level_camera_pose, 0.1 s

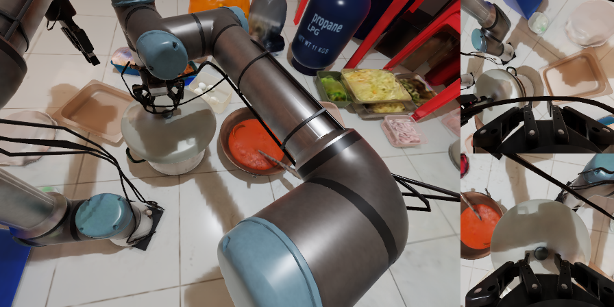R -159 488 412, 0 100 0, -95 0 -31, 60. L -403 442 549, 25 94 -23, -70 34 62, 36. Camera 773, 10 88 46, 99 -12 0
R460622353500600500405500469060 L399610387525594477430534562036

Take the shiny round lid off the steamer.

R461628353500600500405500469060
